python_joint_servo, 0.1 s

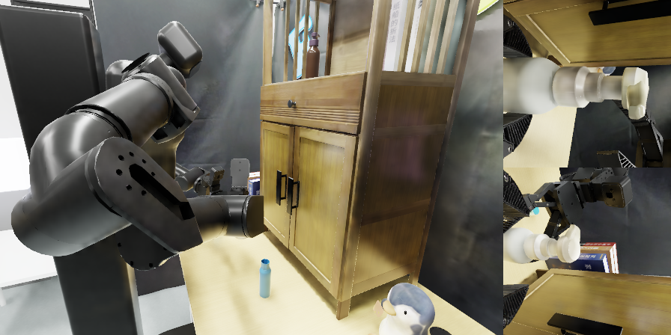R joints 50 -61 1 -140 -24 1 19, 232 -72 313, 37 85 -37, 92 -40 1, 72. L joints 16 48 -37 -114 15 -8 -21, 251 0 221, 34 -90 -27, -93 -36 1, 57. Camera -26 -759 644, 37 89 -27, 92 -39 0
right.servo_j([0.866, -1.073, 0.020, -2.448, -0.418, 0.023, 0.340])
right.gripper.move(0.072)
left.servo_j([0.288, 0.834, -0.643, -1.994, 0.265, -0.140, -0.359])
left.gripper.move(0.057)

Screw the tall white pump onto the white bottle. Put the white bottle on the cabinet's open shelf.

right.servo_j([0.900, -1.063, -0.021, -2.440, -0.419, 0.010, 0.364])
left.gripper.move(0.016)
